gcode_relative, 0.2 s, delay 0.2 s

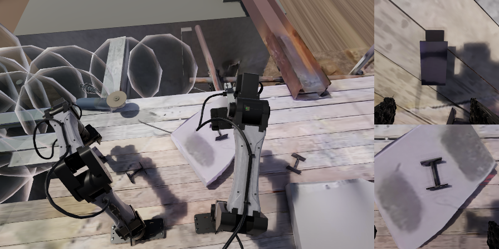R 269 -206 315, 48 -1 -88, -2 -100 0, 94. L 312 325 135, 0 1 -100, 62 -78 0, 62. Camera -111 -38 932, 52 -4 -85, -10 -99 -2

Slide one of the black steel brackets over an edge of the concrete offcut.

T2 G91 G1 X-0.9 Y-0.1 Z-16.0 A-0.3 B0.3 C0.1 S62.1
